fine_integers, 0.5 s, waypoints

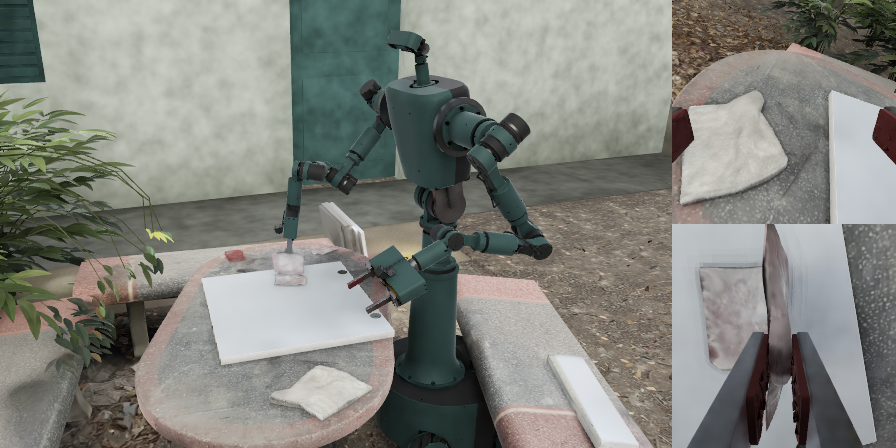R 418 -141 128, 9 -8 -99, -33 -94 4, 9. L 391 427 217, 92 1 -39, 13 -95 27, 86. Camera 912 1682 902, -32 -88 -34, -94 34 0
41846,-14081,12788,30323,-5120,1563,853,39146,42695,21692,24689,3959,16299,8600

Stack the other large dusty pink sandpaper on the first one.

42685,-10641,11329,30343,-5083,1611,0,39147,42694,21693,24702,3973,16310,8600
